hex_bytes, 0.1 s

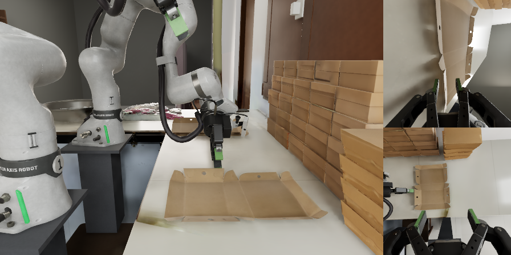R -14 -42 506, 46 89 0, -1 1 -100, 85. L 79 293 761, 3 58 -81, 0 -81 -59, 36. Camera 340, 0 24 97, 100 0 0

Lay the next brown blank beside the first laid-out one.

8008008008008008000227FE8446D5800800800944
